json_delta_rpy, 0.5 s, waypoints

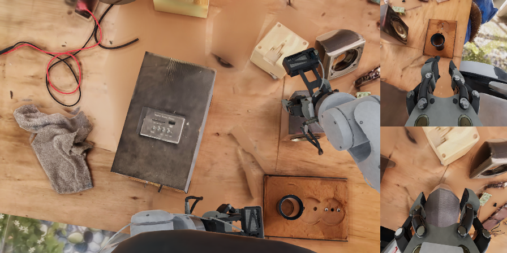R 485 -195 115, 39 22 -89, 51 -86 1, 87. L 177 -110 143, 21 -75 -63, -97 -24 -4, 20. Camera 207 21 1054, 17 3 -98, 16 -99 0

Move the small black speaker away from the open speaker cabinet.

{"right": {"position": {"x": -6.8, "y": -15.2, "z": -10.3}, "rotation": {"roll": -0.6, "pitch": 0.3, "yaw": -1.3}, "grip": 0.38}, "left": {"position": {"x": 23.0, "y": -30.1, "z": -3.9}, "rotation": {"roll": -2.0, "pitch": 1.8, "yaw": 4.2}, "grip": 0.18}}
